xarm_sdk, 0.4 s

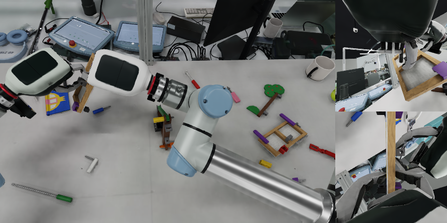R 656 170 266, 63 52 -58, -6 77 63, 17, tips 23 111 202, 29 141 203, 11 102 144, -14 105 142, -31 108 141. L 688 230 218, 46 -48 -75, 57 -48 66, 22, tips -28 102 209, -31 138 211, -15 98 148, 10 103 143, 26 109 141. Camera 189 -13 804, 52 -6 -85, -5 -100 4
right.set_servo_cartesian([656.2, 170.1, 266.2, 132.4, 31.4, 154.7])
right.set_gripper_position(153)
right.move_thumb(23.3, 111.1, 201.7)
right.move_index(29.0, 141.2, 202.9)
right.move_middle(11.0, 102.3, 144.2)
right.move_ring(-14.0, 104.6, 142.1)
right.move_little(-31.4, 107.9, 141.2)
left.set_servo_cartesian([688.3, 229.5, 218.1, 138.6, 3.1, 47.1])
left.set_gripper_position(200)
left.move_thumb(-28.4, 101.7, 209.1)
left.move_index(-31.2, 138.1, 210.9)
left.move_middle(-14.5, 97.9, 147.9)
left.move_ring(9.8, 103.3, 143.4)
left.move_little(26.4, 108.6, 140.5)

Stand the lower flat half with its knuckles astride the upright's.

right.set_gripper_position(0)
right.move_thumb(23.4, 110.8, 201.8)
left.set_servo_cartesian([672.0, 246.9, 243.7, 138.7, 3.1, 47.1])
left.set_gripper_position(271)
left.move_thumb(-28.3, 101.8, 209.0)
left.move_index(-31.2, 137.8, 210.8)
left.move_ring(9.7, 103.3, 143.1)
